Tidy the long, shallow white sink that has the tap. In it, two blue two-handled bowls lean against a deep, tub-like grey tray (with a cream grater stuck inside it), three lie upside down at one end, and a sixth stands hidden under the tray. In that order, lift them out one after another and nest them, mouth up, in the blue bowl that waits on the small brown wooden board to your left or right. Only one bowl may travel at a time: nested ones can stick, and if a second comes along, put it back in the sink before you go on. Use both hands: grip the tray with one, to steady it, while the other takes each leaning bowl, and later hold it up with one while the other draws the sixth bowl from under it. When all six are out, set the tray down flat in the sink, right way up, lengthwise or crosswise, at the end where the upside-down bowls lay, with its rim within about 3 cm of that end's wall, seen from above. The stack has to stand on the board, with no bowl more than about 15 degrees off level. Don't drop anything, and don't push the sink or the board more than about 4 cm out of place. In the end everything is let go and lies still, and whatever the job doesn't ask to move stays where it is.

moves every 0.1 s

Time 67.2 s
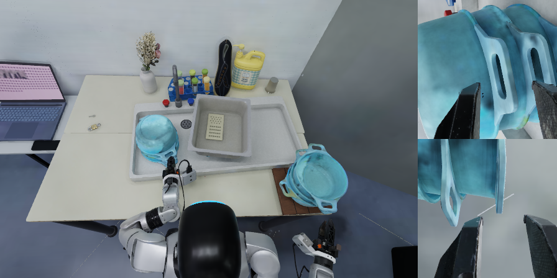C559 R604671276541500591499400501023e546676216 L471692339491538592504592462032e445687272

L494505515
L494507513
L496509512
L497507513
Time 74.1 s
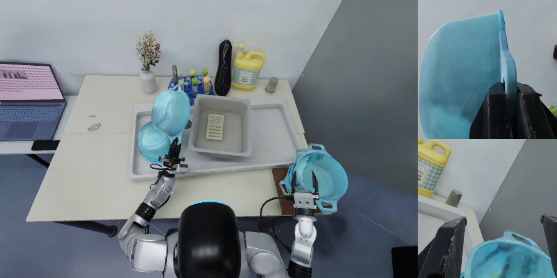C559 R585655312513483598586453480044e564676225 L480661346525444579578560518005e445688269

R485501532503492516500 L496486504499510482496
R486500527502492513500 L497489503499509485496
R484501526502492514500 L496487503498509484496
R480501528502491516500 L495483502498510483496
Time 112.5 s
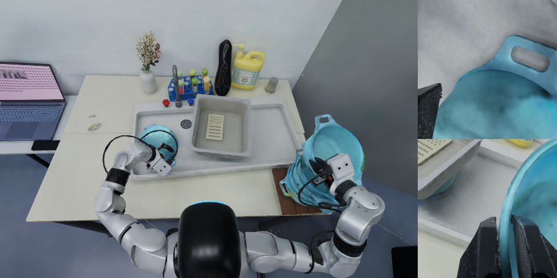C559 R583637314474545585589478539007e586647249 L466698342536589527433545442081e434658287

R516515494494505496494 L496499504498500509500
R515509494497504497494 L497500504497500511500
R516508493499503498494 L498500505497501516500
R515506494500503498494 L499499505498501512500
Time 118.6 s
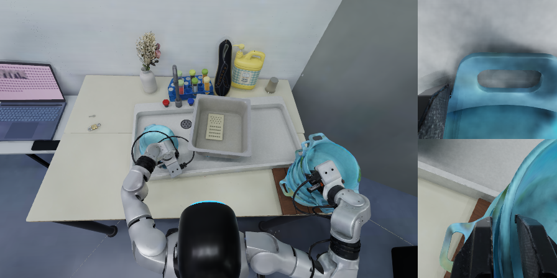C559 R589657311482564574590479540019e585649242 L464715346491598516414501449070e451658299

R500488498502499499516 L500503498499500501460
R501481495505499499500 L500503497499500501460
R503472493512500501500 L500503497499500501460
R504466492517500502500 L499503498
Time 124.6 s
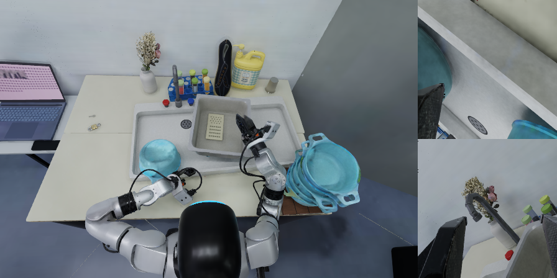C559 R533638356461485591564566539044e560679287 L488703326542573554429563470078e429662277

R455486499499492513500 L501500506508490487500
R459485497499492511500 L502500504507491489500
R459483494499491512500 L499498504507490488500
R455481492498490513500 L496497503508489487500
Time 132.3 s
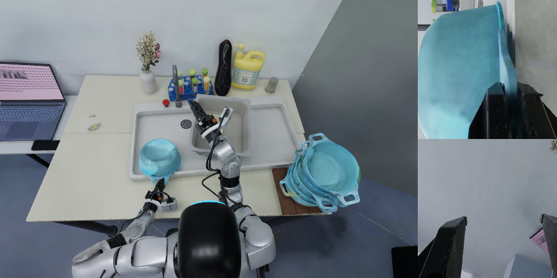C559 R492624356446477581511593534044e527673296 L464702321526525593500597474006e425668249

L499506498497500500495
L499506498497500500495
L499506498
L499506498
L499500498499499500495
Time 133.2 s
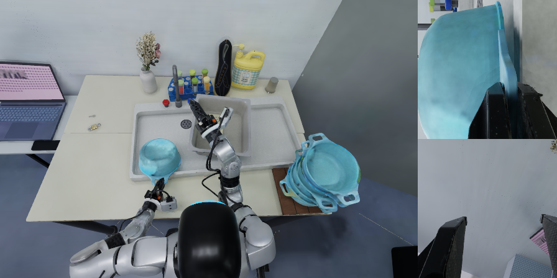C559 R492624356446477581511593534044e527673296 L463700322526527593501596471005e424665249

L500447530510499498495
L500447532510500498496
L501447530512500498496
L502461520511500499496
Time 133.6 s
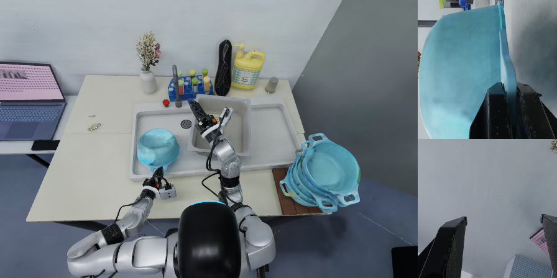C559 R492624356446477581511593534044e527673296 L463691330525528593502596470005e423663253

L502470512511500499496
L500476508511500500496
L501476507511500499496
L501476508511500499496
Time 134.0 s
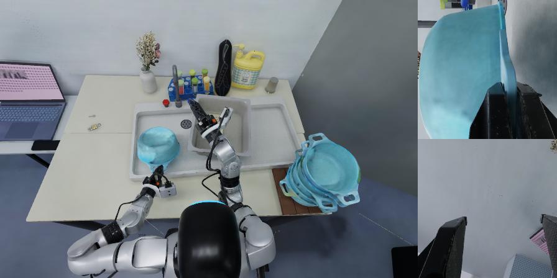C559 R492624356446477581511593534044e527673296 L463689331525528593503596471005e423663254

L501476508512500500496
L501479506510500500496
L501486503507500500496
L501493502503500500496
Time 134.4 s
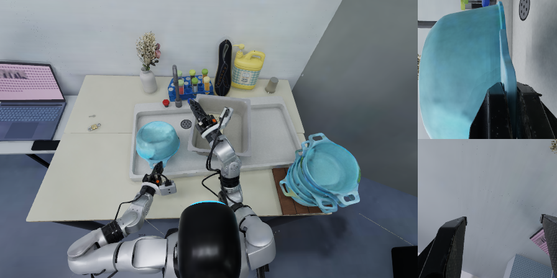C559 R492624356446477581511593534044e527673296 L463685332525520595503598478005e423663254

L500497501
hold
hold
hold
L502489502501501496496
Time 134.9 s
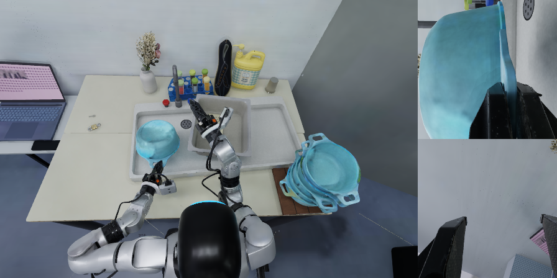C559 R492624356446477581511593534044e527673296 L463683333525518595503598480005e423663255

L503478505503502491496
L507478509505504485496
L509483512507504481496
L508490513508505479496
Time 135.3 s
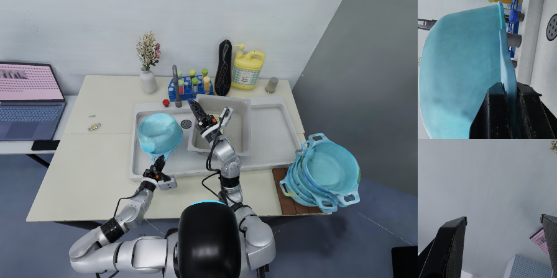C559 R492624356446477581511593534044e527673296 L466676336531506595520597487005e424665255

L507493513507505478496
L509495510506507478496
L511494508505507478496
L512494504504509478496
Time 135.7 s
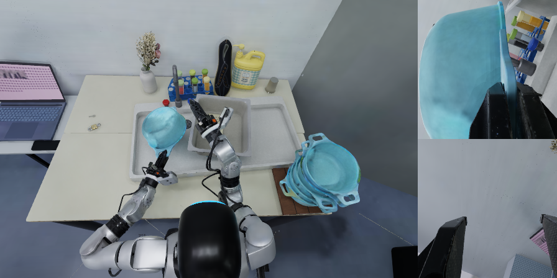C559 R492624356446477581511593534044e527673296 L469674340537489592543590494005e427672257

L512492502504510478496
L512490500503510478496
L513488499502511477496
L512484500501511477496
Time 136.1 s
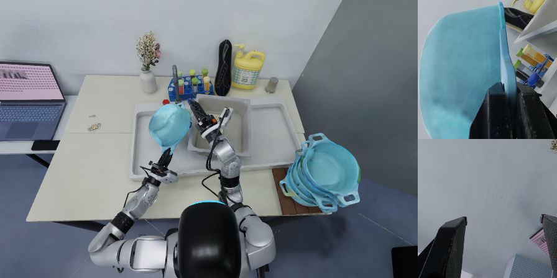C559 R492624356446477581511593534044e527673296 L473670340542474587563577493005e430677260

L512481500501511476496
L511478501501510476496e512513508
L511477501500510476496
L507472503500508476496
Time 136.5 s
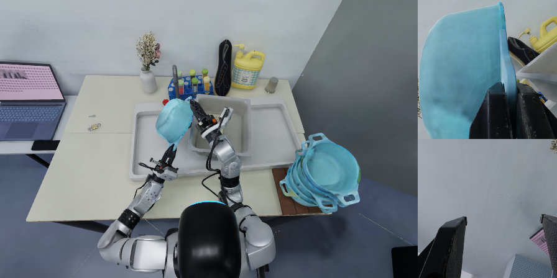C559 R492624356446477581511593534044e527673296 L477663341541462583581558487005e434681263

L504468505500506475496
L501465508500504474496
L498463509500502475496
L497465510499499477496
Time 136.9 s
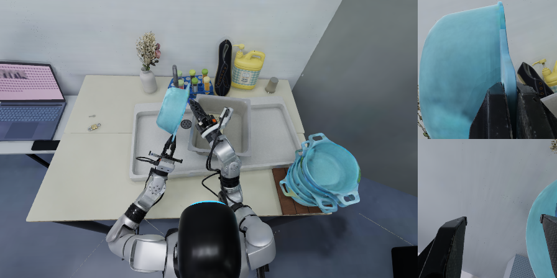C559 R492624356446477581511593534044e527673296 L477652345529451582594533487005e438683268

L500470509499499480496
L503475507499499484496
L504484504499501490496
L509490501499502494496
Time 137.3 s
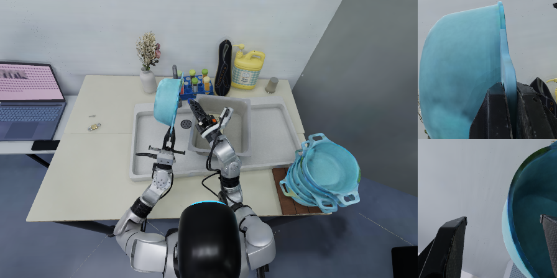C559 R492624356446477581511593534044e527673296 L476645347517448584598517490005e442684272

L513493499500502495496
L516493498501503496496
L517494498501503498496
L516494497501503498496
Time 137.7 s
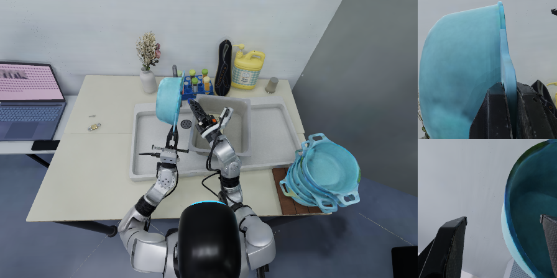C559 R492624356446477581511593534044e527673296 L478644348514448584599513492005e444685274

L516494497501503498496
L516494497501503498496
L515495497501503498496
L512495497501504499496
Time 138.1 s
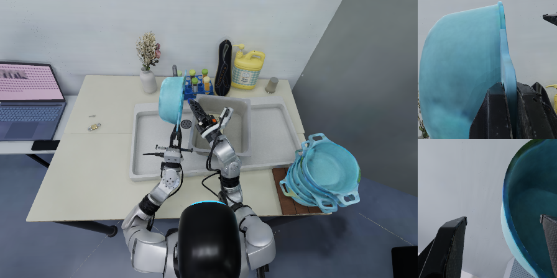C559 R492624356446477581511593534044e527673296 L481643348511448585599510493005e447686276

L509496497502504500496
L508496497502504500496
L508496497502504500496
L508496497501504500496
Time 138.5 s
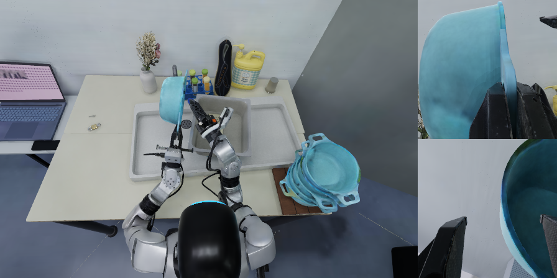C559 R492624356446477581511593534044e527673296 L482643348512447584599510492005e447686276

L507497498501503500496
L504498498
L502499499
hold
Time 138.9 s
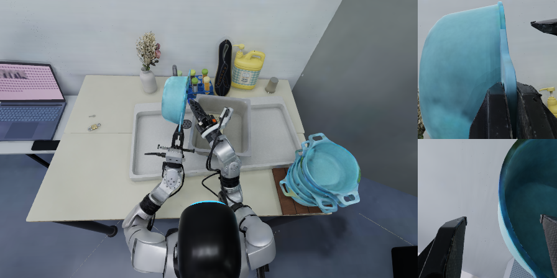C559 R492624356446477581511593534044e527673296 L483642347514447584599510490005e447685277

hold
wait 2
R497499507501500500500
R494499515502499501500
R490498521
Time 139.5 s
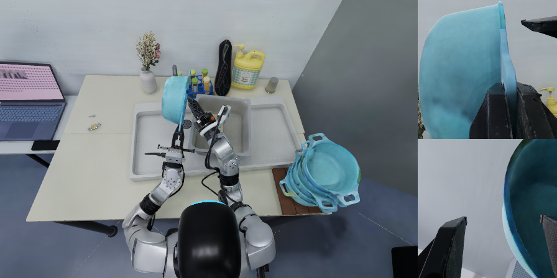C559 R490623358445475580510593537044e527672297 L483642347514447584599510490005e447685277

R490498523
R491498521
R494499517
R496500514
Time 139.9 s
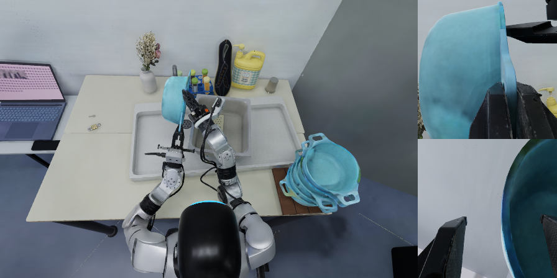C559 R486621364445475579510593536044e526667299 L483642347514447584599510490005e447685277

R497499512
R498498510
R498498509
R499498509
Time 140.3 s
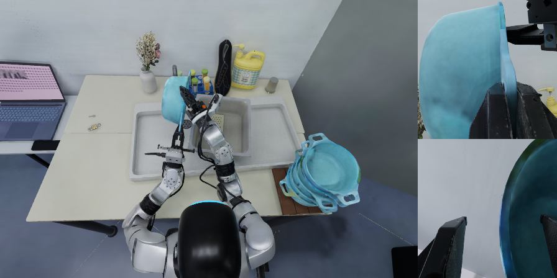C559 R484621367445475580510593536044e525664300 L483642347514447584599510490005e447685277

R500498507
R501498505
R500497505
R501497504
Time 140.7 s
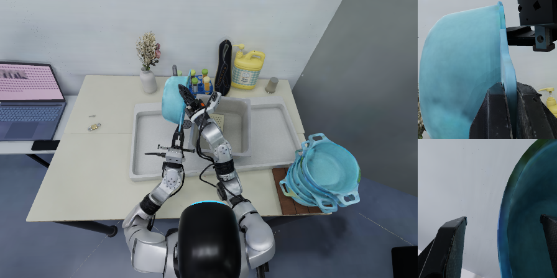C559 R483621369445475580510593536044e525663300 L483642347514447584599510490005e447685277

R502498503
R503498502
R503498501
R503498501
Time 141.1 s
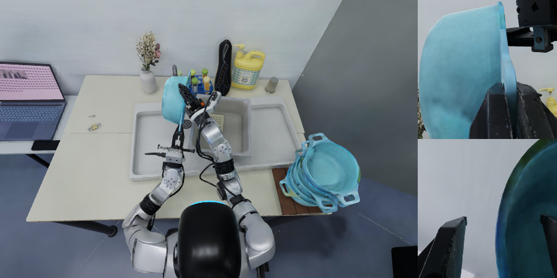C559 R483621369445475580510593536044e525662301 L483642347514447584599510490005e447685277

R502498500
R501498500
hold
hold
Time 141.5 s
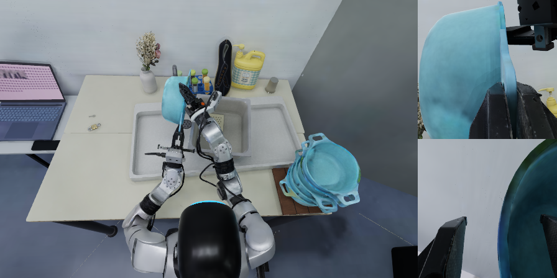C559 R484620369445475580510593536044e525662301 L483642347514447584599510490005e447685277

R500500500501500501460
R500500500501500501460
R500501500500500500471
R500502500499499500490
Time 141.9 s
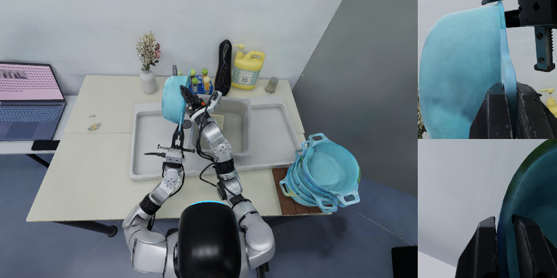C559 R484620369446474580510593537008e525662301 L483642347514447583599510490005e447685277

R500501500500499500492
R500501500500499500492
R500501500500500500492
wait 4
L500500500500500500540
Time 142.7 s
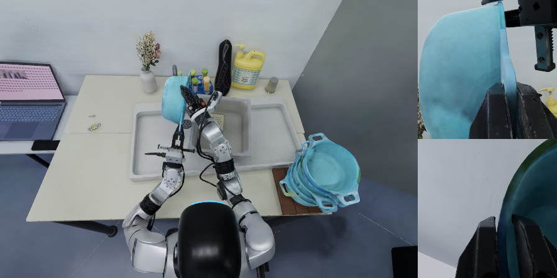C559 R484621369446475580510593536008e525663301 L483642347514446583599510490010e447685277

L500500500500500500540
R500498500 L500502501499500501530
R500496499 L500503502498500501510
R500496499 L500503502
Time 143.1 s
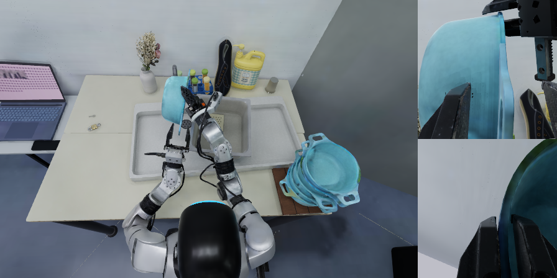C559 R484622370446475580510593536007e525663301 L483641347514446583599510489044e447685277

R499496499 L499503502
R499496499
R499497499
L497510488
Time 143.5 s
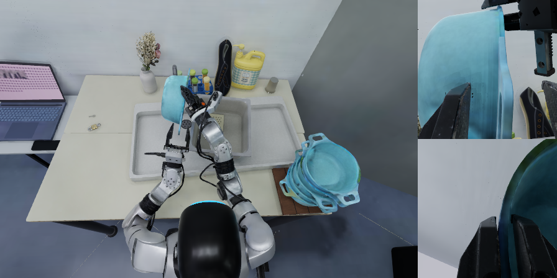C559 R484621369446475580510593536007e525663301 L483642347515447584599510489044e447686276

L495518476
L497514473
L505511475501504504500
L510514477499507509500
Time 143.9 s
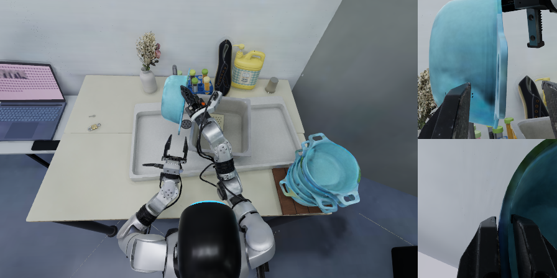C559 R484620369446475580510593536007e525662301 L482648340515449585599511489044e444687269

R508502498503501498494 L517515487495510514500
R517505496506503495494 L522509497494512516500
R529506492510505491494 L522508505492511516500
R535505488513507489494 L520510507491510515500
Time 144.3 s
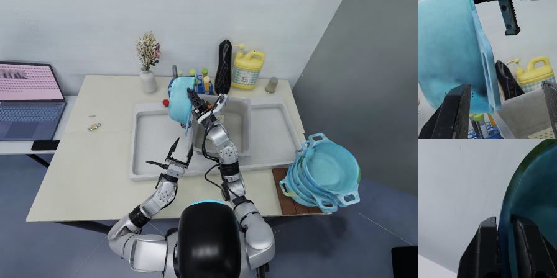C559 R491623368448473581518589542007e529667300 L488652338537460584592530474044e438683268

R529503488511506491494 L515508506493508512500
R529502486511506490494 L514508505493508512500
R531503485512506489494 L514508505493508513500
R531504487511506490494 L512507505494507511500
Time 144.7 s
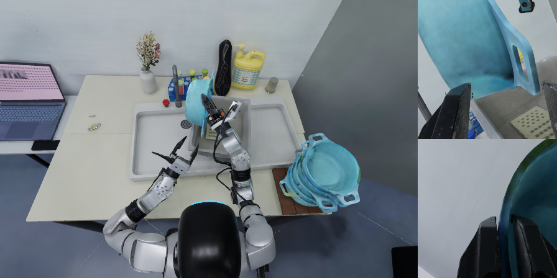C559 R503625365450468581532580551007e538672298 L494654340550474582583542462044e436678272

R530504485510505490494 L512508504494507511500
R533503484510506490494 L512509504493507513500
R535503486509507491494 L510509505493506513500
R534502483510506491494 L510510504493506513500
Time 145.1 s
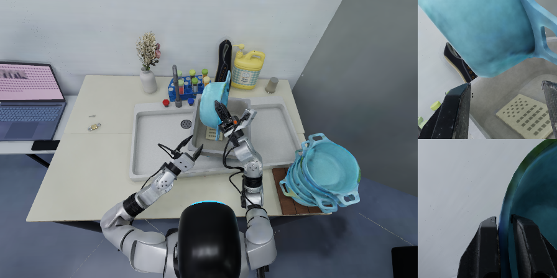C559 R512626360451466580544570556007e546676295 L498656341560486579573549453044e435674276

R536502482510506490494 L510509503493507513500
R537502483509507490494 L508509504493506512500
R536500481508507490494 L507509504493505512500
R537500479509507490494 L508509504492505513500
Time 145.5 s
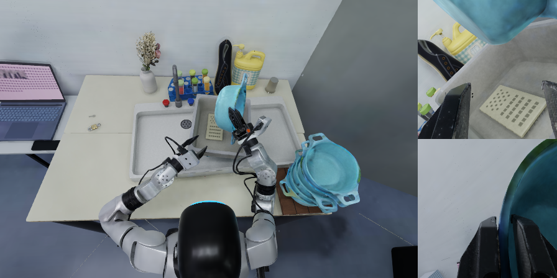C559 R525627354452463580559554560007e557678289 L502658341569503573559556442044e434669281

R537500480508507490494 L507509504493505513500
R537498479508507490494 L505510503492505513500
R539495477508508489494 L504510503492505514500
R537495478507508490494 L504507503493504513500
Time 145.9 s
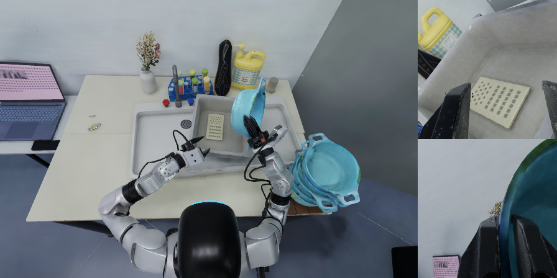C559 R536627347453463580570539560007e566678282 L506661341573520565544560433044e435663286

R536492477507508490494 L504507503493504513500
R537489476507509489494 L504508502492504513500
R535489479507509490494 L503507502493504512500
R533485478506509489494 L503507501493504513500
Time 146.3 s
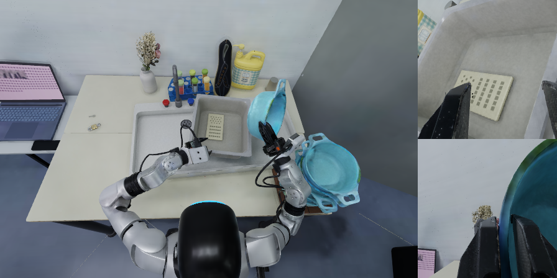C559 R546624339453462580579523557007e574676275 L508663340573537557528560425044e438657290

R534482476506510488494 L503506499493504513500
R532482478505510489494 L502504500493503512500
R530480478505510490494 L502505499492503512500
R530477477505511489494 L502504499492504513500
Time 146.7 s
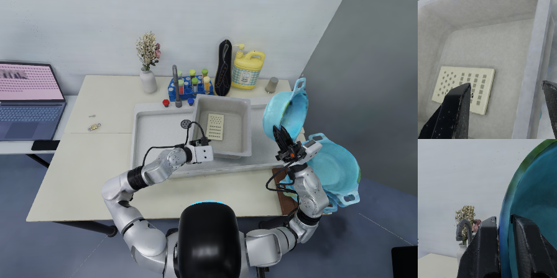C559 R554618332454464581586506551007e579670269 L510664338570553548513557419044e441650294

R530477479504511489494 L501503499493503512500
R529475479503511490494 L501504499493503512500
R529472478503511489494 L502504499494503513500
R527473479503511490494 L502503500494503512500
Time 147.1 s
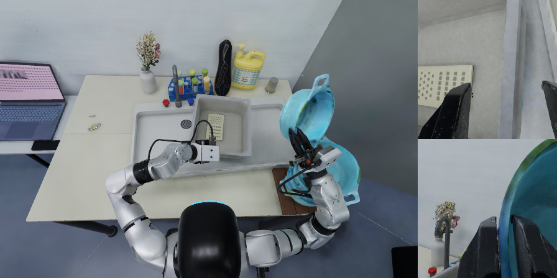C559 R560609324456467584590489543007e584662264 L512666335564567538498551414044e445644297

R530474478501512489494 L505508504495502511500
R533475477499514487494 L508512507495501510500
R530480482498512490494 L507510508497500507500
R531487484495512491494 L502503508500498503500
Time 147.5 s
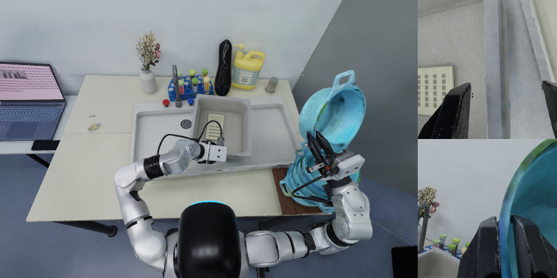C559 R567602317460475588590475534007e586652260 L515671335556577531489544411044e451641300

R532494484491512489494 L499497507
R533506488486513489494 L500495506
R531514491484512492494 L500494506
R526525497481510495494 L500494506
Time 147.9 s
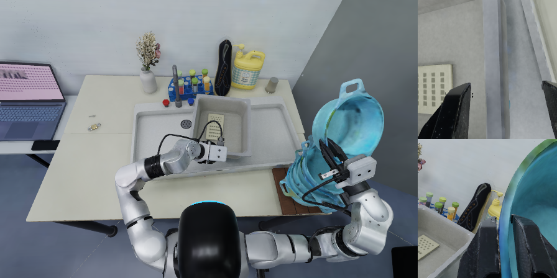C559 R575607314467497594590468530007e586646255 L515671335556577531489544411044e451641300

R522529500480509496494 L500494506
R521534502479508497494 L500495505
R520535503480507497494 L500496503
R515522502487505498494 L501497501
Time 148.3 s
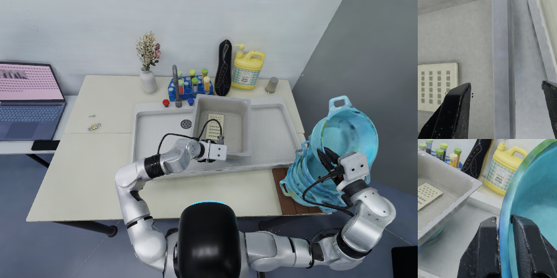C559 R580620314472523593590472533007e586644252 L515670336556576533490545411044e451641300

R515519499490505498494
R516520498491505498494
R517522498490506498494
R514517499492504498494
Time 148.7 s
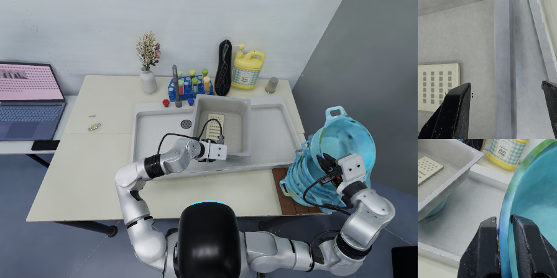C559 R583627313475534591591475534007e586645250 L515670336556576533491546411044e451641300

R512513499493504498494
R511508499496504498494
R511505498498504498494
R511504498499504499494
